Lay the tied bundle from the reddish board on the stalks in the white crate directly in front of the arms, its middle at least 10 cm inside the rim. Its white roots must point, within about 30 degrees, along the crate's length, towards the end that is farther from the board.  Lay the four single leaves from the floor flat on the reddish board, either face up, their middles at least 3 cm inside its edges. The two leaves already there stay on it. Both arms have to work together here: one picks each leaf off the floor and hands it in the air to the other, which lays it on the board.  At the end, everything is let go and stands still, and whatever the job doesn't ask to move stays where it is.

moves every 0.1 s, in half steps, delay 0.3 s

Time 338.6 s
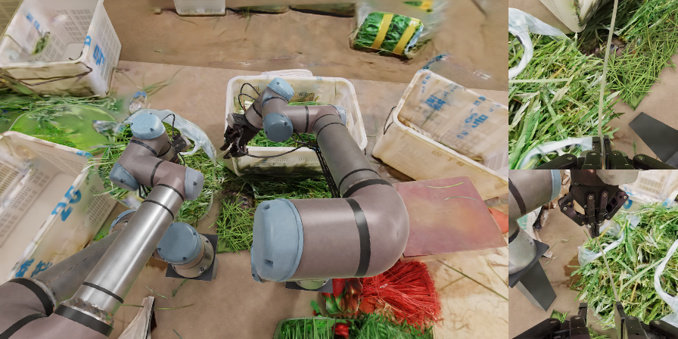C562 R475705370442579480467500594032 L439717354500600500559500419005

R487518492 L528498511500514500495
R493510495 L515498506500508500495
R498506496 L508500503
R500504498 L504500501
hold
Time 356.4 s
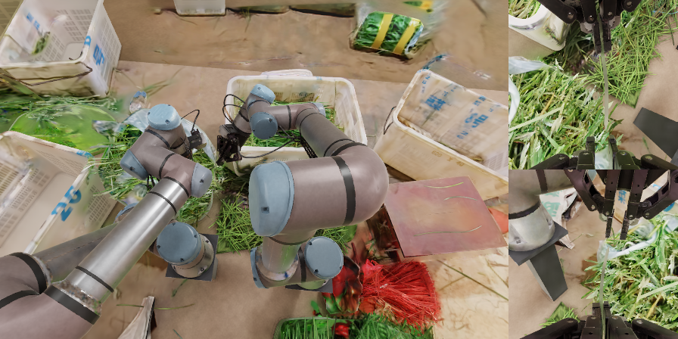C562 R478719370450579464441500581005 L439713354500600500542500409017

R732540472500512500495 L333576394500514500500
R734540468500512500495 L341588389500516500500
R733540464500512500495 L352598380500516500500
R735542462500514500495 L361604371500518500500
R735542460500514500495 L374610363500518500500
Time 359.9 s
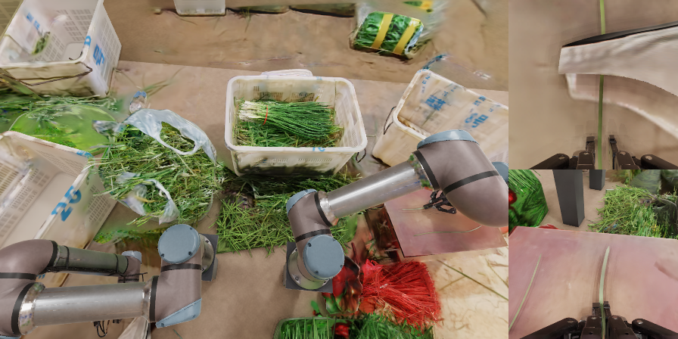C562 R689766344440578486477500597005 L363843250500600500493500400017

R504500498
R504500498
hold
hold
hold
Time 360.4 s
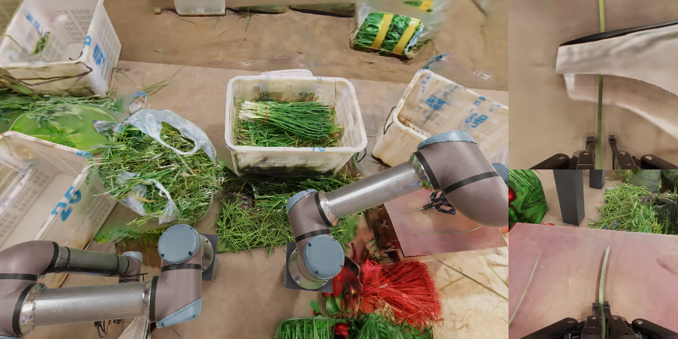C562 R690767343440579486477500597005 L363844250500600500493500400017

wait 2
R498500500500500500517 L500502502
R498500500500500500517 L500504502
R498500500500500500517 L501506504
R498500500500500500517 L501506504
R498500500500500500505 L499506504
L499506504500502500500
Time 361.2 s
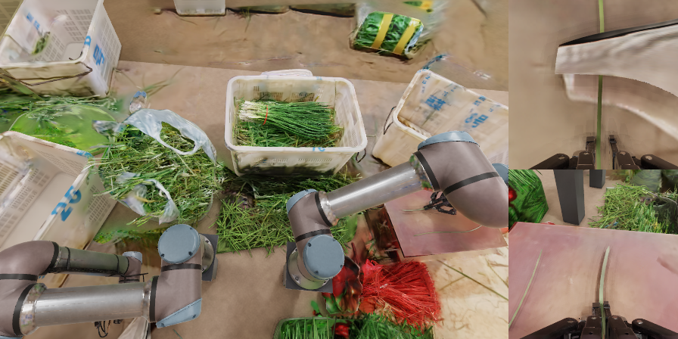C562 R690767343440579486477500597017 L363844250500600500493500400017

L499506504
L498506502
L498504502
hold
hold
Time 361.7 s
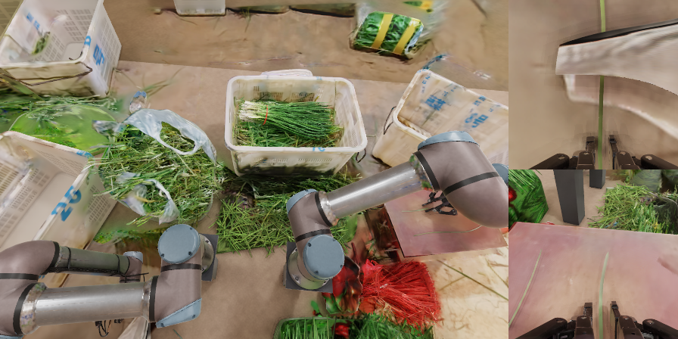C562 R689767343440579486477500597022 L363845250500600500492500400017

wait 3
L500500500500500500483
L500500500500500500483
L500500500500500500483
hold
L500500500500500500495
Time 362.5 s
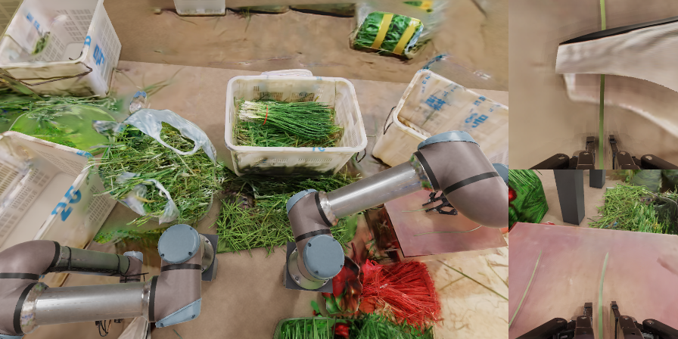C562 R690767343440579486477500597022 L363845250500600500492500400016

L500500500500500500495
L500500500500500500495
hold
R500472500500500500510 L499494520
R500442500500500500510 L495488541
R490392501500500500510 L490484582
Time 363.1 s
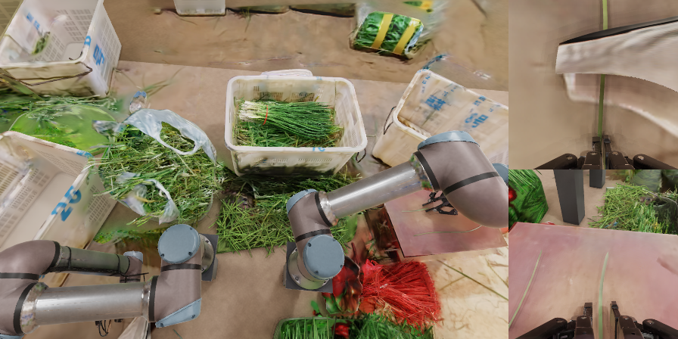C562 R690767343440579486477500597022 L363845250500600500492500400005

R480348505500500500510 L486480615
R437334510 L476444614
R397330515 L471410605
R347358521500496500500 L464362585
R312386526 L459324572500496500495
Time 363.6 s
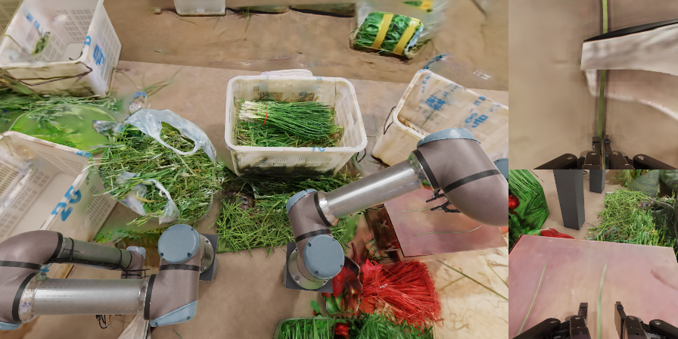C562 R688753344440579486477500597032 L362844260500600500491500400005

R288416529 L454300568
R274436531500494500500 L453286573500492500495
R264452530 L454282580500490500495
R260460531500494500500 L453280589500490500495
R260464531 L456282596500490500495
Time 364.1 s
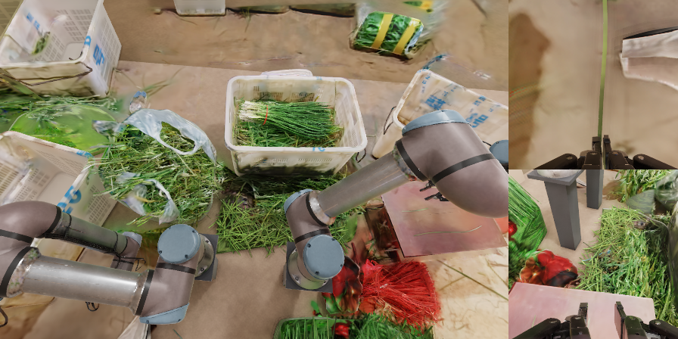C562 R664734348440579485476500597032 L355820272500600500493500400005

R258466529500494500500 L458282600500490500495
R260464529 L465284605500492500495
R260462529500494500500 L470284609500492500495
R262458528500494500500 L482284609
R262456528500494500500 L488282612
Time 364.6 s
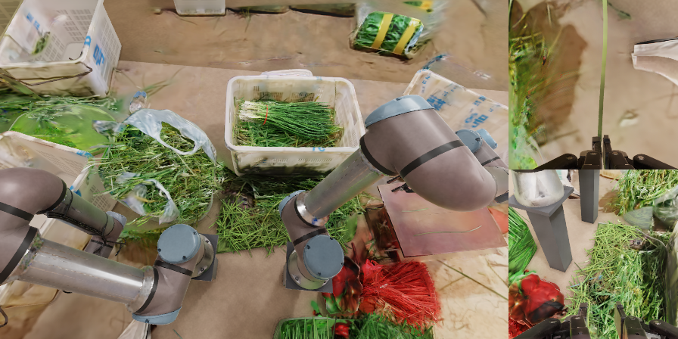C562 R628728353441579483473500596032 L347788286500600500498500400005

R262452528500494500500 L510284614500500500495
R262448528500494500500 L531288613
R264444528500494502500 L567302612500504500495
R264442528500494502500 L599314612
R266438528500494502500 L637342608
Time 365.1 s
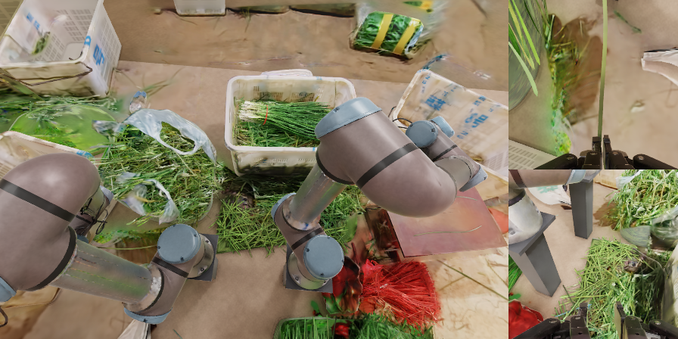C562 R593721358442579481470500595032 L345756303500600500499500400005

R266436530 L664366602
R268432530500494500500 L690396595500496500495
R268430532 L705420591500492500495
R268430532500494500500 L715440588500486500495
R268430532 L719452587500480500495
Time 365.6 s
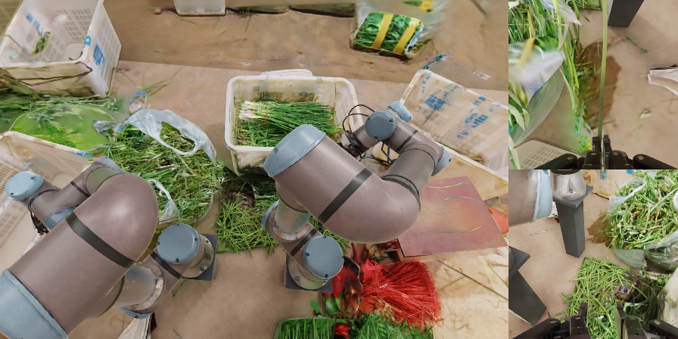C562 R558712363442579480467500595032 L363731320500600500498500400005

R266434530500494500500 L721462587500474500495
R266438530 L723470587500470500495
R263454526500494500500 L721474587500466500495
R261466522 L721476589500462500495
R262496512500494502500 L721478591500460500495
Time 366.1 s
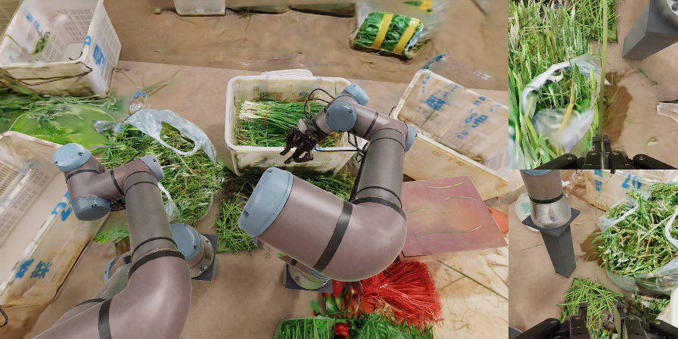C562 R524702368443579478465500594032 L395722335500600500507500400005

R262522502 L722478593500456500495
R289552491 L703482587500458500495
R316572481 L686482581500460498495
R360578476 L651484565500466498495
R396574475 L624488555500472498495
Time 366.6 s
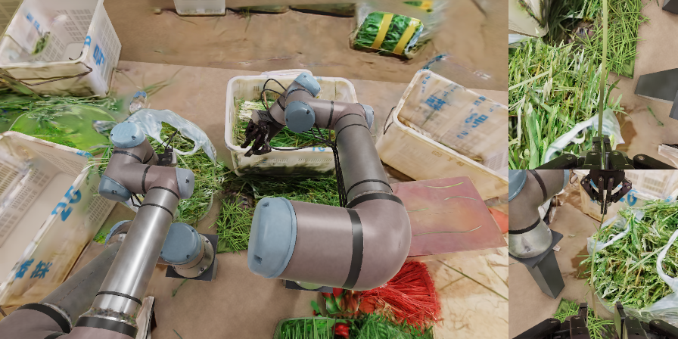C562 R489700371443579477462499593032 L427719349499600500527500404005

R435556480 L585492537500480500495
R462538487 L553494523500488500495
R481522490 L530496512500494500495
R491512495 L515498506
R496506497 L506498503
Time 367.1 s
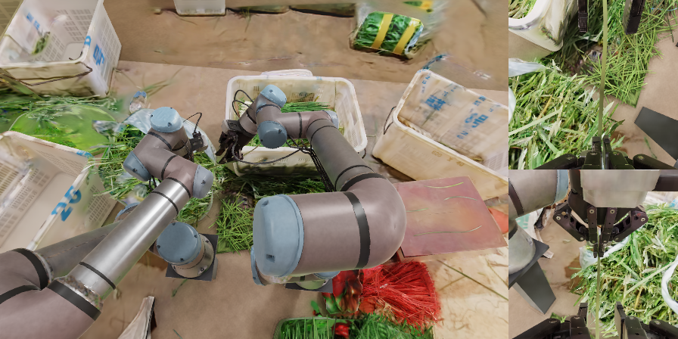C562 R471709369443579477462499592032 L447717358500600499541499409005

R498504496
R500504498
hold
hold
hold
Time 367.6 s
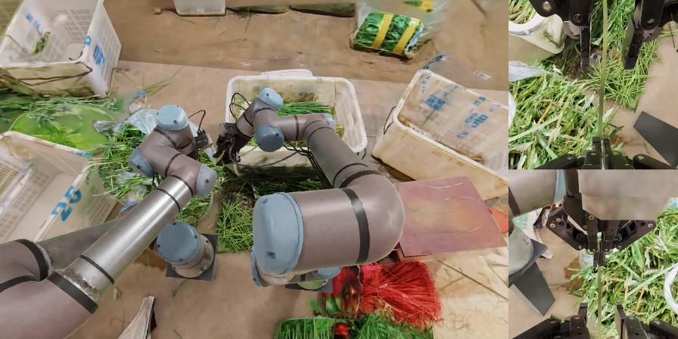C562 R470711368443579477462499592032 L449717359500600499542499409005

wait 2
R490516497500500500490
R479532493500500500490
R473538491500500500490
R470540490
R477530491
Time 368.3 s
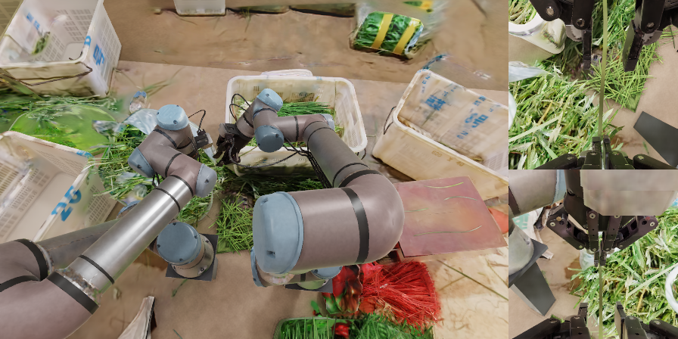C562 R469712368443579477462500592032 L449717359500600499542499409005

R485520494
R491510495500500500478
R496504497500500500478
R498502498500500500478
hold
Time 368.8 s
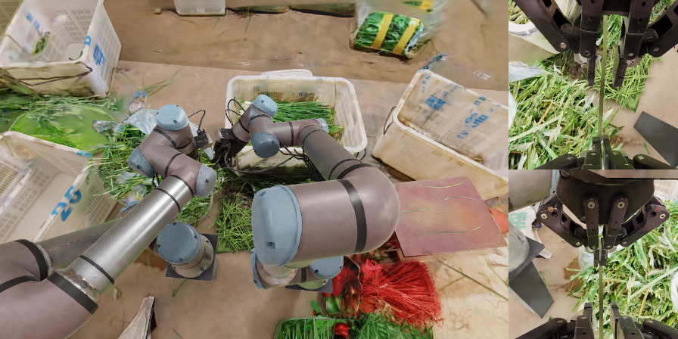C562 R466717367443579477462500592022 L449717359500600499542500409005

R498500500500500500493
R498500498498500500495
R498500500498500500495
R500500500500500500495
hold
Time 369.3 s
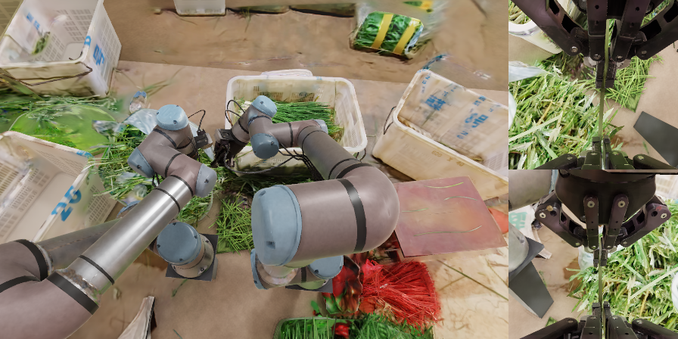C562 R466717366443579476462500592005 L448717358500600499542499409005

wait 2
L500500502502500500514
L502500500502500500512
R521502505 L487484494502500500512
R542504511 L472468485500500500512
R592510512500502500495 L426472461500504500500
R634516511 L385478440500508500500
R678524502500506500495 L348506417500514500500
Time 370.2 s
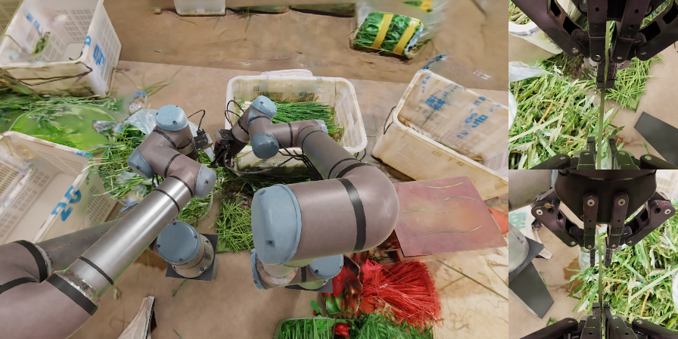C562 R467717367443579477462500592005 L448716358500600500542500409017

R707530492500508500495 L326532399500518500500
R725536479500510500495 L318558382498524500500
R734538470500510500495 L316576372498528500500
R739540461500510500495 L327588361498530500500
R740540455500510500495 L334596350500534500500
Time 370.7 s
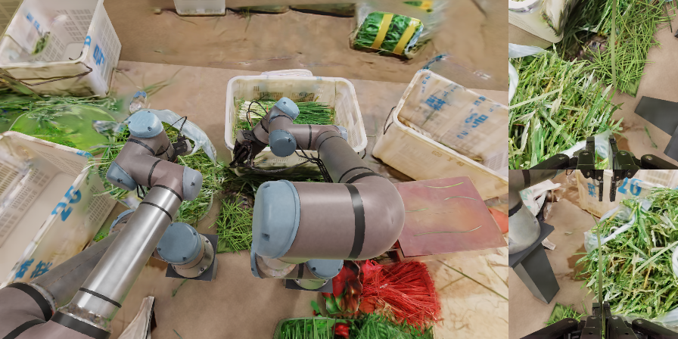C562 R490721367442579478464500593005 L428716348500600500537500407017

R740542451500510500495 L350602336500536500500
R740542449500512500495 L363606324500536500500
R740542449500512500495 L379608312498538500500
R740542449500512500495 L394608304498538500500
R740542449500512500495 L411610296498538500500
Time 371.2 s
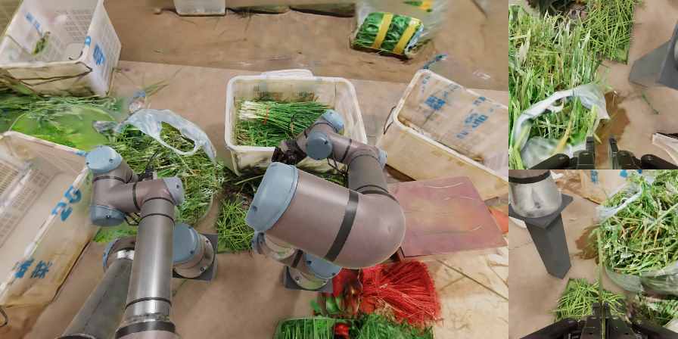C562 R530728361441579482470500595005 L400731325500600500519501402017

R741542449500512500495 L427612292498538498500
R744540451500512500495 L445616287500538498500
R746538452500512500495 L459620286500540498500
R746538452500510500495 L475626287500540498500
R748538452500510500495 L489632288500540500500
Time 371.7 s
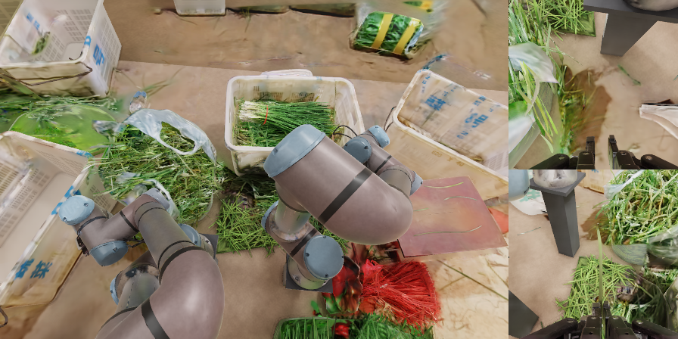C562 R562733355440579485476500597005 L387746298500600500501500400017

R748538454500510500495 L506640294500540500500
R748536454500512500495 L519646298500540500500
R748534454500512500495 L538652306500540500500
R748532454500512500495 L549658314500540500500
R748532454500512500495 L568662324500540500500
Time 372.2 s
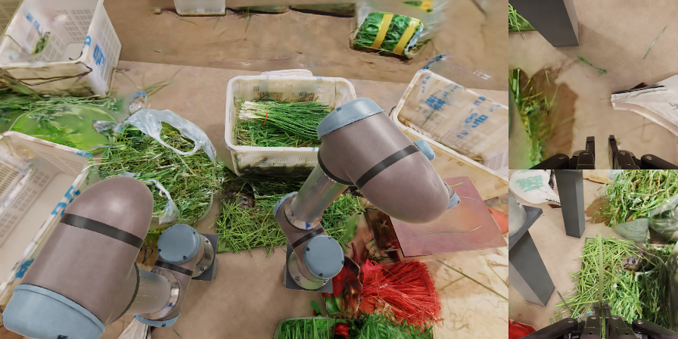C562 R598739349439579488481500598005 L383765267500600500480500402017

R748530454500512500495 L584666334500540498500
R748530454500512500495 L604668350500542498500
R748528454500512500495 L619670362500542498500
R748532454500510500495 L636672380500542500500
R746534454500510500495 L646674395500542500500
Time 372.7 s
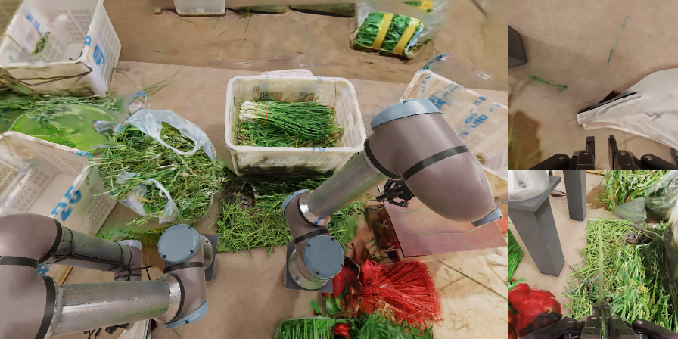C562 R635744343439579492488500599005 L391788240500600500460500408017

R744544455500510500495 L650682412500540500500
R742552455500510500495 L648688427500536500500
R721570460500510500495 L628686447500530500500
R697584463500510500495 L608682462500524500500
R650588471500508500495 L578658478500518500500
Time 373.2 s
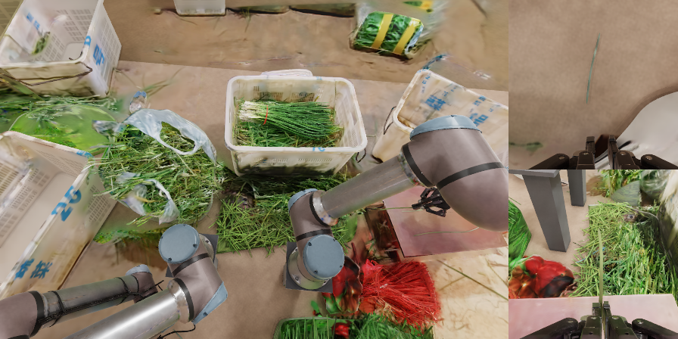C562 R672749337438579495493500600005 L411814223500600500442500419017

R608588478 L555634487500512500500
R569576485 L533602494500508500500
R541564491 L520576497
R523544493 L512550500
R513526494 L508532501
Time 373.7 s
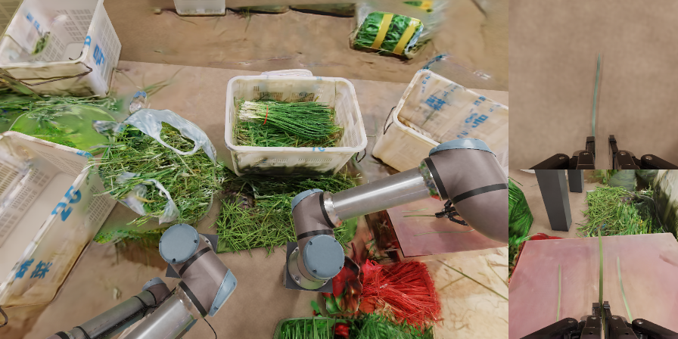C562 R696761332438578498497500600005 L423838218499600500434499425017

R507514495 L504518501
R506506497 L504510501
R504502498 L502506502
R504502498 L502504502
hold
